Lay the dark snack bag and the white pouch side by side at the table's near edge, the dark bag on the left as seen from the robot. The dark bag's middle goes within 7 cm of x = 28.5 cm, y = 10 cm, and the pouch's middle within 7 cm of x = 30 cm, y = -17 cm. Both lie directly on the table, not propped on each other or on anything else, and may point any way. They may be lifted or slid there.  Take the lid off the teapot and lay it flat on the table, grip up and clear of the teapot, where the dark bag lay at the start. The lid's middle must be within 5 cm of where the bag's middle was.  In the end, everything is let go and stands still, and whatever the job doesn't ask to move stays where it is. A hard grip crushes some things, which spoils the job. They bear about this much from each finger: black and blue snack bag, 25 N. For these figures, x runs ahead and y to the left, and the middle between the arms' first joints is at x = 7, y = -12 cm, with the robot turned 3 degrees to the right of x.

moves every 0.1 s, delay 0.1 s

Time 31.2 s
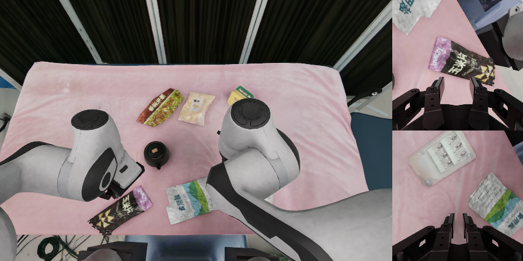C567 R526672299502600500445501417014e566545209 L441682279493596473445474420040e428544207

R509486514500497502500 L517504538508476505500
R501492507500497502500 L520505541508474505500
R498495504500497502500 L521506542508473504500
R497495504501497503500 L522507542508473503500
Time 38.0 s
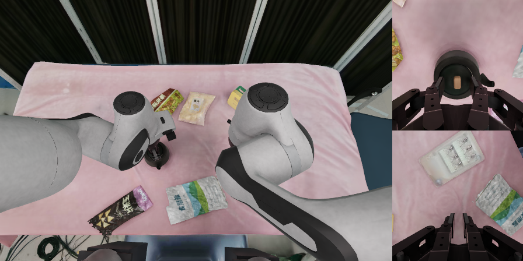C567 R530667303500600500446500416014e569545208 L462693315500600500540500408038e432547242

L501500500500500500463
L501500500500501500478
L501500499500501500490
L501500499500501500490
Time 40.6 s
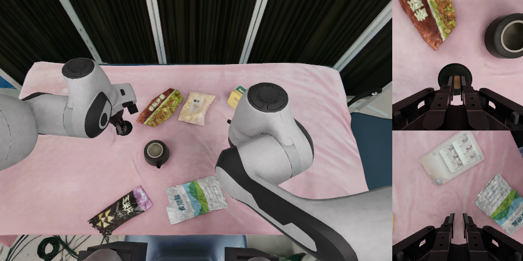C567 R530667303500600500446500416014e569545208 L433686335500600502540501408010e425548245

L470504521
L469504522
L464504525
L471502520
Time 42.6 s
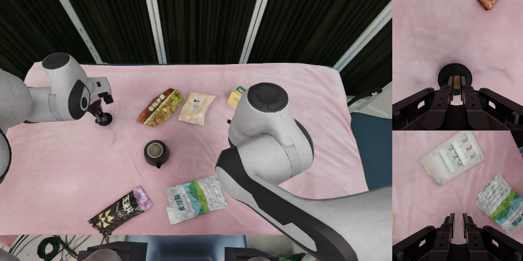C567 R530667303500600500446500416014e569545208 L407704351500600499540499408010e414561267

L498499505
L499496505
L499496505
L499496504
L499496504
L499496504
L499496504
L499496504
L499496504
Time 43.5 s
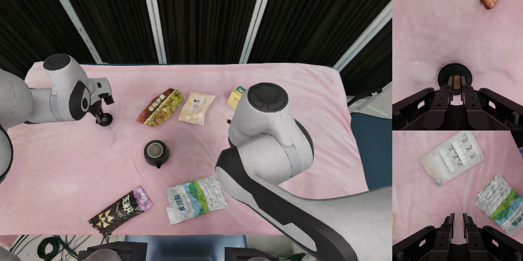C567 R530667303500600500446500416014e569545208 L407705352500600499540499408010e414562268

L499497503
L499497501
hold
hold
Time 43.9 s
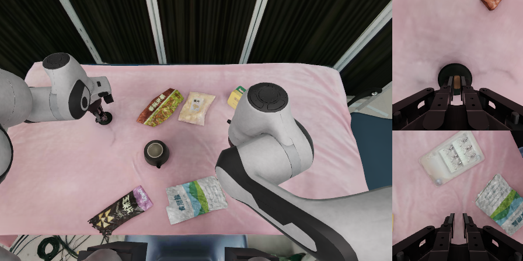C567 R530667303500600500446500416014e569545208 L407704353500600500540500408010e414562268

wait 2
L500499500500500500522
L500499500500499500522
L501499500500500500522
L501499499500500500512
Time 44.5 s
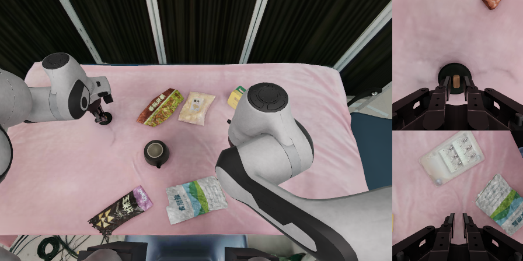C567 R530667303500600500446500416014e569545208 L407704353500600500539500408026e414562268

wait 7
L501477498
L501454497
L502434489
L503421479
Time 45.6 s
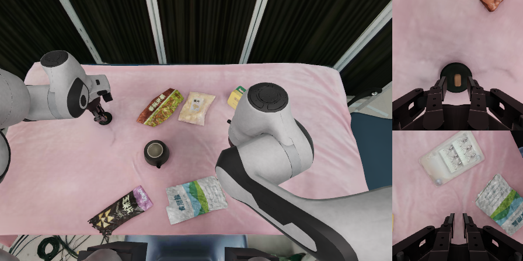C567 R530667304499600500446500416014e569545208 L406700353500600501539501408032e415560265

L505417467
L509421456
L510446460499498498500
L509469469499498497500
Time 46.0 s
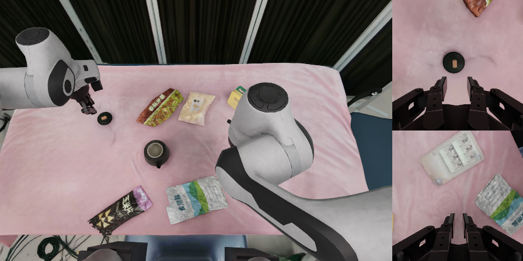C567 R530667304500600500446500416014e569545208 L406678349497600501539502408032e418551252

L509488479499499497500
L508500487499499496500
L508503491499499496500
L507501494499499496500
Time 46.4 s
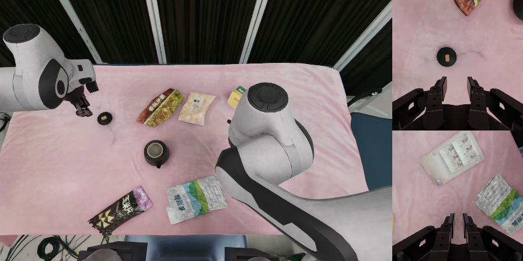C567 R530667304500600500446500416014e569545208 L406672344497600501539502408032e421548243

L507500496500499496500
L507499496500498496500
L507499496500498496500
L507499496500498496500
L507499496500499496500
L507499496500499496500
L505499496
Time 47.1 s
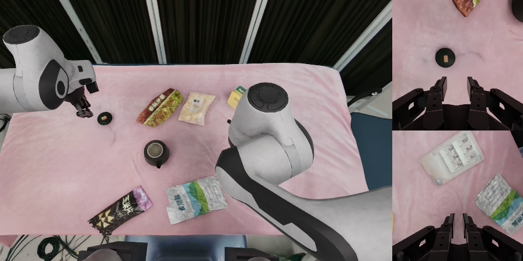C567 R530667304500600500446500416014e569545208 L407673344498600500539501408032e421548243

L505499496
L504499497
L504499497
L503498497
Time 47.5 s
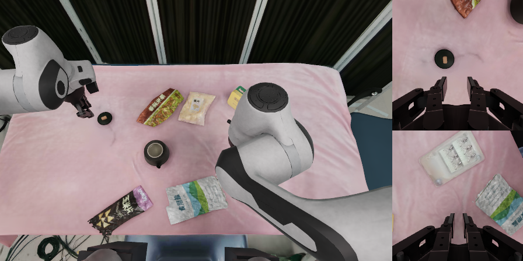C567 R530667304500600500446500416014e569545208 L407673343499600500539501408032e421548243

L503498497
L503498497
L503498497
L503498497
L502498497
L501498497
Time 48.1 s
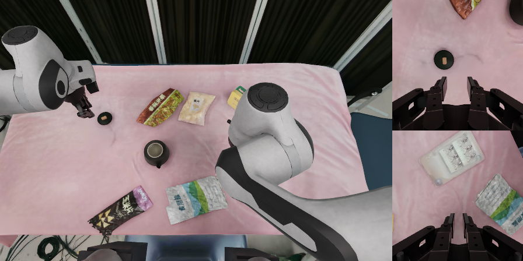C567 R530667304500600500446500416014e569545208 L408673343500600500539500408032e421548243

L501498498
L500498498
L500498499
hold
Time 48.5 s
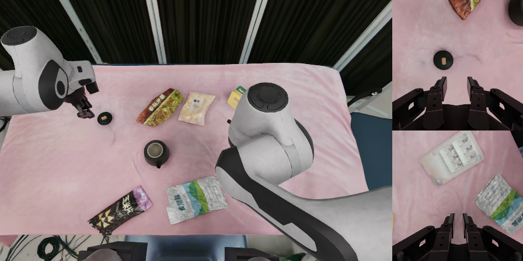C567 R530667304500600500446500416014e569545208 L408673343500600500540500408032e421547243

hold
hold
hold
hold
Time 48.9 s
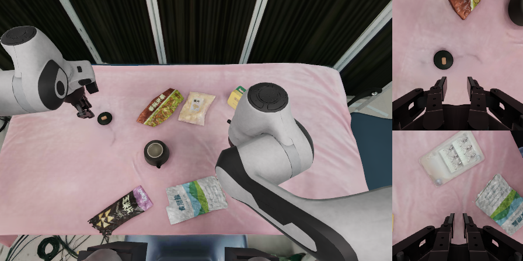C567 R530667304500600500446500416014e569545208 L408672343500600500540500408032e421547243

hold
hold
hold
hold
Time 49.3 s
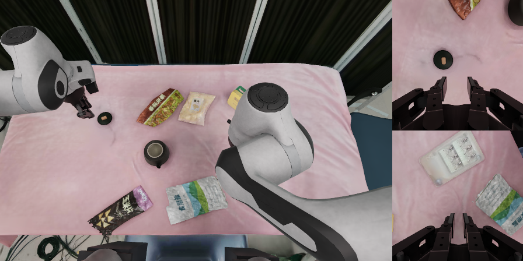C567 R530667304500600500446500416014e569545208 L408672343500600500540500408032e421547243

hold
hold
hold
hold
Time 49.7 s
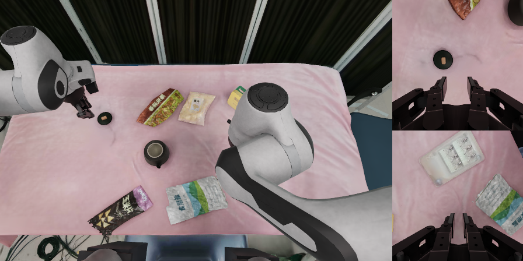C567 R530667304500600500446500416014e569545208 L408672343500600500540500408032e421547243

done
